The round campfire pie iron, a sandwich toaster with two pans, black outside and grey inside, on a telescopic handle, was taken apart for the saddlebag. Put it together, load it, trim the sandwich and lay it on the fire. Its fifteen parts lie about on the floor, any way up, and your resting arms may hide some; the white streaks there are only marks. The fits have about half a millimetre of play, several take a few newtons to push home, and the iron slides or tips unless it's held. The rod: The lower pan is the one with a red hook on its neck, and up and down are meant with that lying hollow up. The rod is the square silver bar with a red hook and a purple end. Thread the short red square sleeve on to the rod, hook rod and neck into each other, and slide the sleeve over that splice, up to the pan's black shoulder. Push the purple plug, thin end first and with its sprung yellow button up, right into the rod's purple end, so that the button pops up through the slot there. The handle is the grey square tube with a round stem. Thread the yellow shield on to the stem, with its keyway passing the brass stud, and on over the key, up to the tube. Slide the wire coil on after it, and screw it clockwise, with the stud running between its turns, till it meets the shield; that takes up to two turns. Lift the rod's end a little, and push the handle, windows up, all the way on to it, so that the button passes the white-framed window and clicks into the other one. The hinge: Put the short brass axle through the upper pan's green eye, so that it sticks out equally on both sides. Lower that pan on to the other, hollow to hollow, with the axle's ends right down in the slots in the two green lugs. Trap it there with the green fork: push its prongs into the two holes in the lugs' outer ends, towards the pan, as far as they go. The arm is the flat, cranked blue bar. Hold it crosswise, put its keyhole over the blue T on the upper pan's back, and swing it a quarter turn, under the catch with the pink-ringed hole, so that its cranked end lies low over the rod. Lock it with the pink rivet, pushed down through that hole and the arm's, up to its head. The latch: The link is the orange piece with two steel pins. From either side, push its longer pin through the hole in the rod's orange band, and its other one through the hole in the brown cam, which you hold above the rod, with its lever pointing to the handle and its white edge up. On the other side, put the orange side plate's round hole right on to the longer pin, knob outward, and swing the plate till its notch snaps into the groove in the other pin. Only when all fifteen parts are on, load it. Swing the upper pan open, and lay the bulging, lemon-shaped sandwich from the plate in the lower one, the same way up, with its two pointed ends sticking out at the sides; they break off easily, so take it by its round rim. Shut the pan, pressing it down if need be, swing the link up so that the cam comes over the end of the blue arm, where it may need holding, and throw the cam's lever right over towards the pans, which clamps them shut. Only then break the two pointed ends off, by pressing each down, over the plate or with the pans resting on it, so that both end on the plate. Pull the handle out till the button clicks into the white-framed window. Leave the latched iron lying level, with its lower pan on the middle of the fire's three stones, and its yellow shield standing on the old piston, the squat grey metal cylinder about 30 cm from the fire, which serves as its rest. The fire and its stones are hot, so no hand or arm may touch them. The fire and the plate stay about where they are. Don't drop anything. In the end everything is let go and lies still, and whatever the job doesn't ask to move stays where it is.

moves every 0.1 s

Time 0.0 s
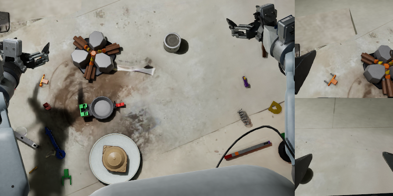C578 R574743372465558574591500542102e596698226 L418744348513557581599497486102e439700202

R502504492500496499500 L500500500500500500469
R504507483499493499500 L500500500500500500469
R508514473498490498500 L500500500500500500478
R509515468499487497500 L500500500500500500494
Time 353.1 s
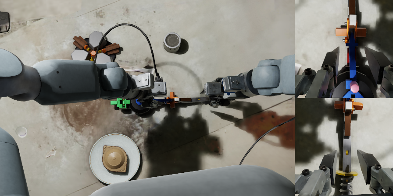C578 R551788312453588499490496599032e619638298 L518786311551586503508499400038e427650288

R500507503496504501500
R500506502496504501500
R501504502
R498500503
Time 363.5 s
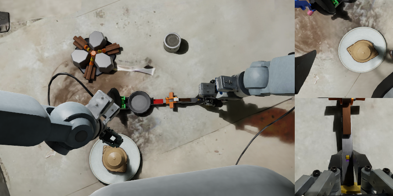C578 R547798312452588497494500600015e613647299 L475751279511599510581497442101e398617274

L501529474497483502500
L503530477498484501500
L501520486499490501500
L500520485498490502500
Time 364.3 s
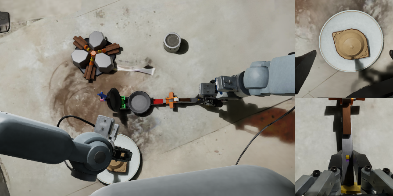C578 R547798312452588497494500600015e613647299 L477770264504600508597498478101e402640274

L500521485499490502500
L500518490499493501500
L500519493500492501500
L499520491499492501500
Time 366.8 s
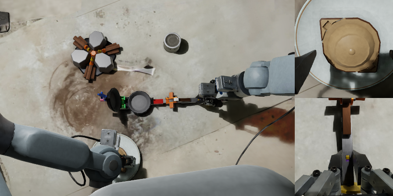C578 R547798312452588497494500600015e613647299 L478794259501600507600500494101e411660271

L499507501
L499507501
L500507500
L499507501
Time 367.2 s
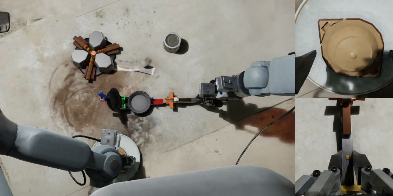C578 R547798312452588497494500600015e613647299 L478797259501600507600500494101e411661271

L500504501500499500495
L499502501501499500495
L500500500500500500492
L499500499500500500492
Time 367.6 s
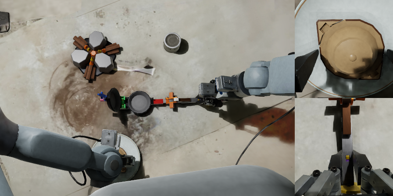C578 R547798312452588497494500600015e613647299 L478798259501600507600500494094e412662271

L499500500500500500492
L499500500500500500492
L498500499500500500492
L498500499500500500492
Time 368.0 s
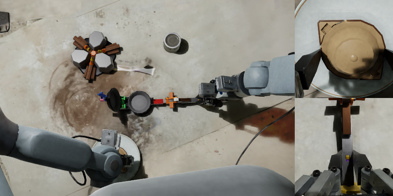C578 R547798312452588497494500600015e613647299 L478798260501600507600500494086e412662271

L498500499500500500492
L498500499500500500495
L498500499500500500495
L498500499500500501506
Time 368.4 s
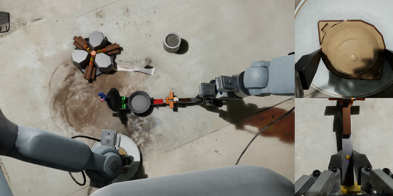C578 R547798312452588497494500600015e613647299 L478798259501600508600499494086e412662271

hold
hold
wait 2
L501490500
L501480500
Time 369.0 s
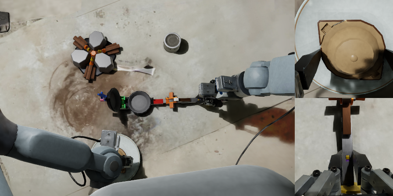C578 R547798312452588497494500600015e613647299 L477795259500600507600501494086e411660271

L504473506500501499500
L505471511500503499500
L511469524500508499500
L515467534500511499500
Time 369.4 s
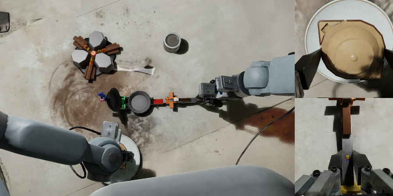C578 R547798312452588497494500600015e613647299 L479784265501600506599500486086e409652275

L519465542501513499500
L519465542501513499500
L517472539501512499500
L515479535501511499500
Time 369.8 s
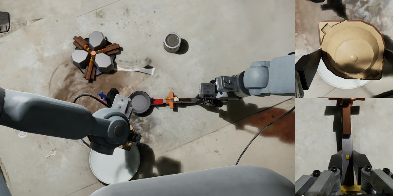C578 R547798312452588497494500600015e613647299 L485772280503600506595499468086e412641282

L513484532501510500500
L513497534502509500500
L513510534501510499500
L510515532501509500500e522498512
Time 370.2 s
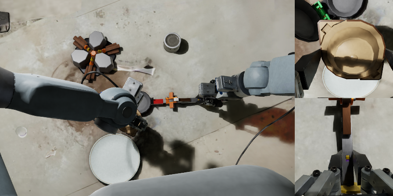C578 R547798312452588497494500600015e613647299 L491772291505600505589498454086e418638288

L508518533501508501500e523502511
L509520531501509500500
L508521531501508500500
L504513518500504501500
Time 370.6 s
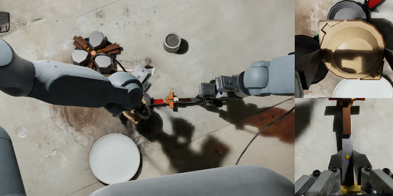C578 R547798312452588497494500600015e613647299 L494779302505600506583499444086e426640292

L503511516501503501500
L505513515500505500500
L505512516500505500500
L503510515501504500500
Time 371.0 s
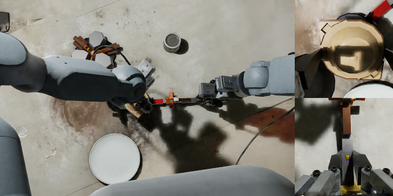C578 R547798312452588497494500600015e613647299 L496784308506600506579499438086e431642293

L503508512500503500500
L502506509500502501500
L502505505
L502506499500502500500
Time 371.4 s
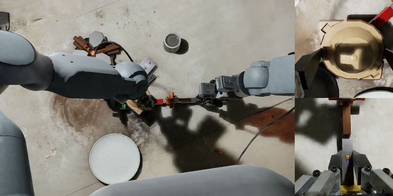C578 R547798312452588497494500600015e613647299 L497786310505600505577499436086e434643294

L502507497
L502506498
L503505498500501500500
L502503499
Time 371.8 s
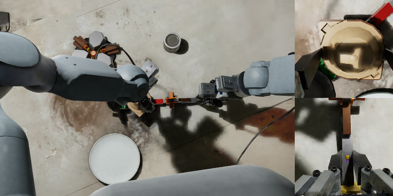C578 R547798312452588497494500600015e613647299 L498789309505600505576499435086e435645293

hold
hold
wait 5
L501504501
L501508501
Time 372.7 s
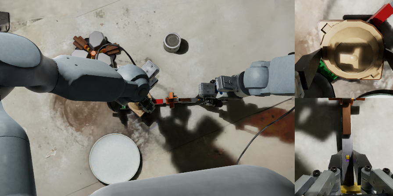C578 R547798312452588497494500600015e613647299 L498790309506600505576499435086e436646293

L500509500
L498509500
L499509500
L499508500
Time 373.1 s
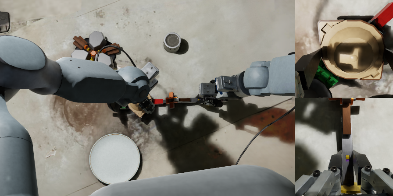C578 R547798312452588497494500600015e613647299 L498793309505600505576499435086e437648293

L499507500
L499507501
L500507501e498509496
L500507500e498510495
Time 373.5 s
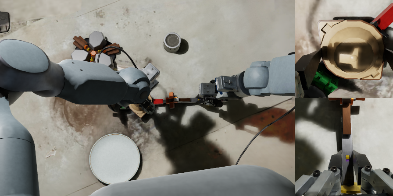C578 R547798312452588497494500600015e613647299 L498796309506600505575499434086e438651292

L498505499499500500515
L497502500499500500515
L497500501500500500511
L498500500
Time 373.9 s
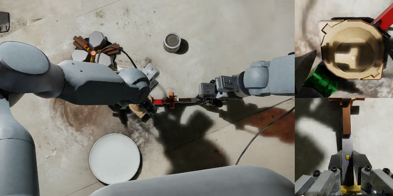C578 R547798312452588497494500600015e613647299 L498797309506600505575499434100e437651291

L498500500
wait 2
L498493500
L498485500
L500481500
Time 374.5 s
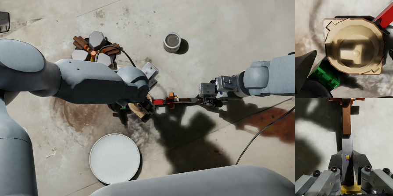C578 R547798312452588497494500600015e613647299 L497795309506600505575499434100e436650292

L501480499
L501488498
L501496499
hold
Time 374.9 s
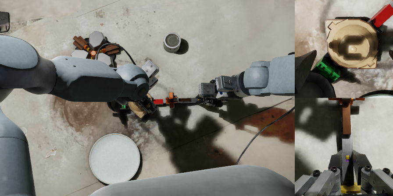C578 R547798312452588497494500600015e613647299 L498790309506600505575499434100e434647292

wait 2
L500505499
L501510499501500501500
L501509499
L502508499
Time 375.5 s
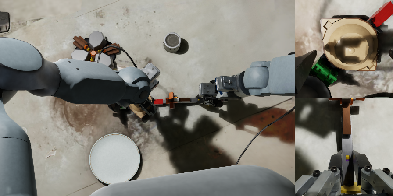C578 R547798312452588497494500600015e613647299 L498792309505600505575500434100e436649292

L500508502
L500506501
L500505501
L501505501
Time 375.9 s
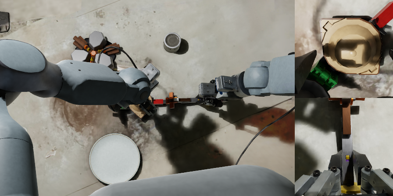C578 R547798312452588497494500600015e613647299 L498795309505600505575500434100e437650292

L501506501
L500506501
L500504501501500500495
L500502501501500500495
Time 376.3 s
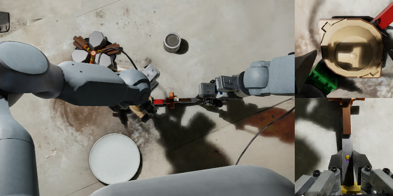C578 R547798312452588497494500600015e613647299 L498796309505600506575500434098e437652291

L500501501501500500492
L500500500500500500492
L500500500500501500492
L500500500500501500492
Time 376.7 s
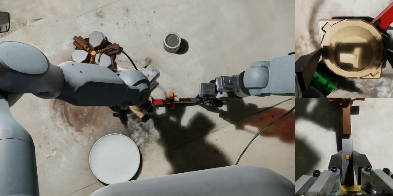C578 R547798312452588497494500600015e613647299 L498797309505600506575500434088e437652291

L500500500500500500492
L500500500500500500492
L500500500500500500495
L500500501500500500495
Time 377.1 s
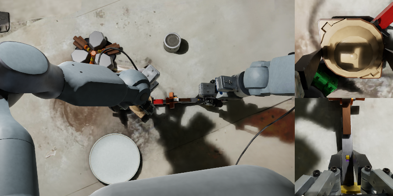C578 R547798312452588497494500600015e613647299 L498797309505600506575500434086e437652291

L500500500500500500506
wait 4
L499500500
L498500500
L498500500
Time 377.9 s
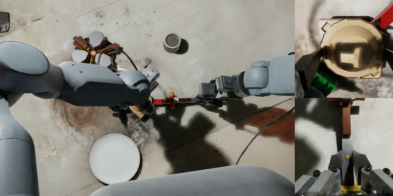C578 R547798312452588497494500600015e613647299 L498797309505600506575500434086e437652291

L498500500500500500516
L499500500500500500516
L499500501500500500511
hold
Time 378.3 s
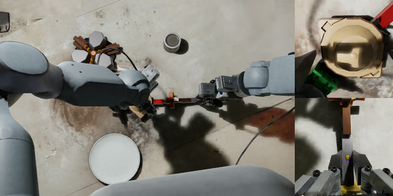C578 R547798312452588497494500600015e613647299 L498797309505600506575500434101e437651291

hold
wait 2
L499493501
L499485500
L501481499
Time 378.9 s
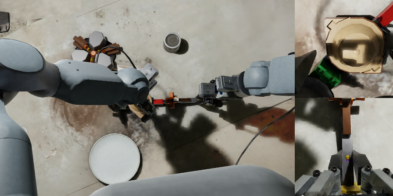C578 R547798312452588497494500600015e613647299 L497793309505600506575501434101e436649292

L503481498
L502488499
L502496499
L501500498
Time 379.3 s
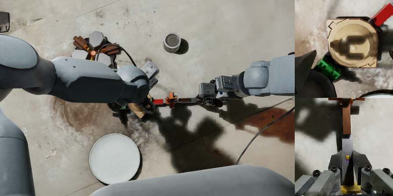C578 R547798312452588497494500600015e613647299 L498789309505600506575500434101e434646292

hold
hold
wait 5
L500489500
L500479500
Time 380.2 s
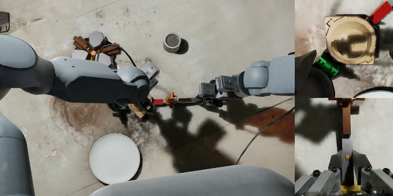C578 R547798312452588497494500600015e613647299 L498787308505600506575500434101e433644293

L494472502501505499500
L487470501502510498500
L478471499502514498500
L476472497501517497500e485455503
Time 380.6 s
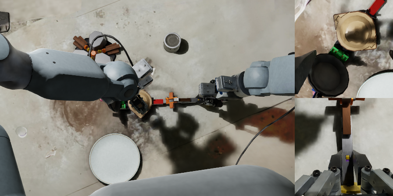C578 R547798312452588497494500600015e613647299 L493776309508599507566500425101e426635293

L474473498501518497460e488452502
L472472501502518497460
L472472499501517497460
L473472499501517497468
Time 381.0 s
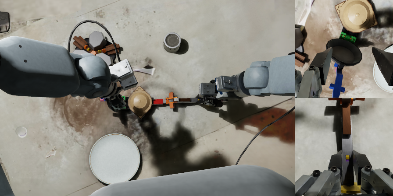C578 R547798312452588497494500600015e613647299 L482764307516599505540498408053e419615291

L474472500502517497480e491458493
L473473500502517497490e493459491
L473473499502517498500
L472473500501516498500
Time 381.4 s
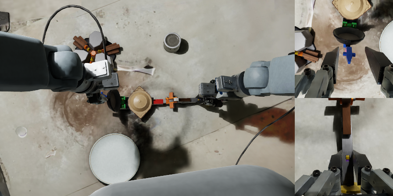C578 R547798312452588497494500600015e613647299 L472753306522598503515500401039e415600287

L483486500501510498500
L491500502501503499500
L496507499500502500500
L496508501500502500500
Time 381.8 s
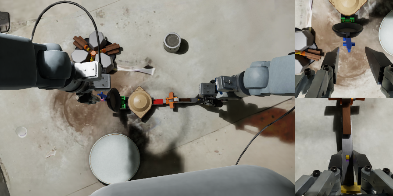C578 R547798312452588497494500600015e613647299 L468752306523597502508500400038e414597285

L496507502
L497504501
L498501501
hold
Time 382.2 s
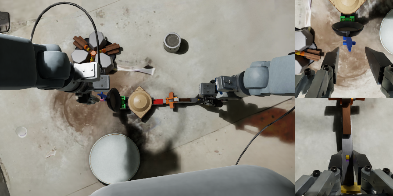C578 R547798312452588497494500600015e613647299 L467753306524597502507500400038e414599286

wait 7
L501508501
L502514502
L502514501
L503511501
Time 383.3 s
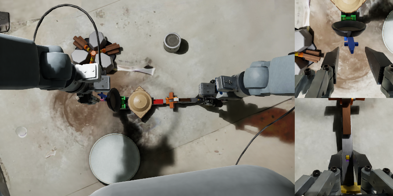C578 R547798312452588497494500600015e613647299 L468758307523597502507500400038e415602287

L503509501
L503508500
L502505500
L503505500
